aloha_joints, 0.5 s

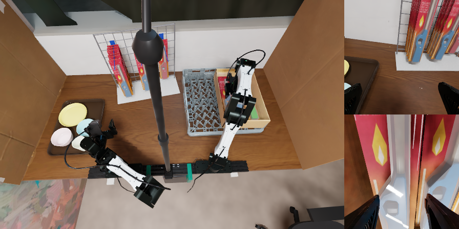R joints -19 122 119 -89 0 -17, 376 -388 173, -2 0 -100, -6 -100 0, 54. L joints 53 20 8 -1 50 2, 223 337 200, 99 6 -13, 7 -99 12, 91. Camera -186 -19 976, 49 -1 -87, -4 -100 -1
[0.923, 0.341, 0.139, -0.021, 0.879, 0.032, 1.00, -0.334, 2.127, 2.083, -1.557, -0.003, -0.293, 0.59]

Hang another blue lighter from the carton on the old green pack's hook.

[0.923, 0.341, 0.139, -0.021, 0.879, 0.032, 1.00, -0.319, 2.082, 2.019, -1.531, -0.003, -0.292, 0.60]
